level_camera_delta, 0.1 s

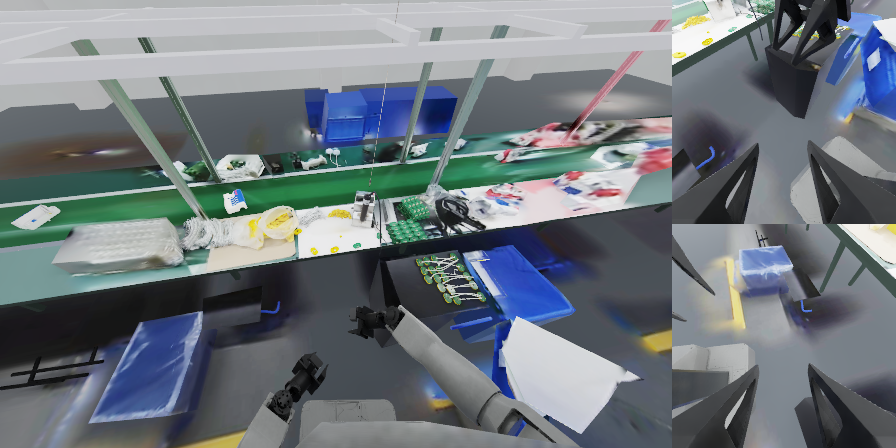R 61 939 261, -72 68 10, 12 -1 99, 58. L -64 948 133, 51 59 63, 74 7 -67, 58. Base. Camera 1028, 0 76 65, 100 0 0

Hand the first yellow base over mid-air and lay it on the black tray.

R500500500500500500499 L500500500500500500499 B510503497
